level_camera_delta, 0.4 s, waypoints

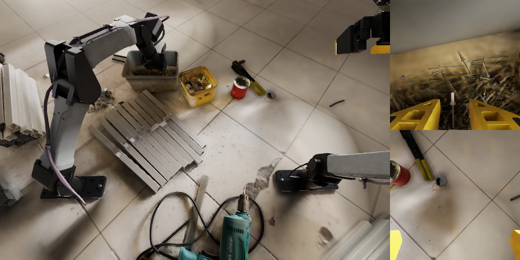R 422 248 368, -3 87 49, 100 1 5, 94. L -164 505 586, 9 94 33, 98 -3 -18, 24. Camera 559, 1 88 47, 100 -1 0

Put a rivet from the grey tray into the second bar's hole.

R500500500 L497514497497500502501
